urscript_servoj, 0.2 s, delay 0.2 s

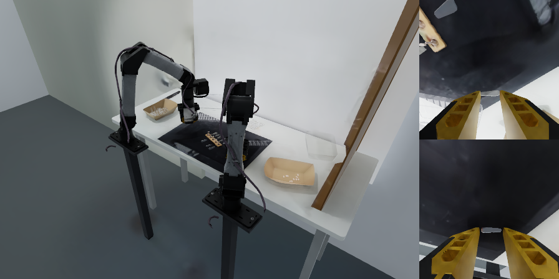R joints 33 99 54 -47 0 2, 229 -160 12, -2 -1 -100, 52 -85 0, 36. L joints -29 101 66 -55 0 100, 273 165 50, 1 1 -100, -78 63 0, 29. Camera -539 -682 777, 61 54 -58, 66 -75 -1
servoj([0.5749, 1.7348, 0.9508, -0.8142, 0.0059, 0.0270]) # right
rq_move(157) # right
servoj([-0.4993, 1.7711, 1.1591, -0.9604, -0.0035, 1.7497]) # left
rq_move(176) # left

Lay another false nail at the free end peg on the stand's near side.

servoj([0.5738, 1.7507, 0.9555, -0.8180, 0.0006, 0.0243]) # right
rq_move(155) # right
servoj([-0.6986, 1.7630, 1.2222, -0.9455, -0.0372, 1.3694]) # left
rq_move(185) # left
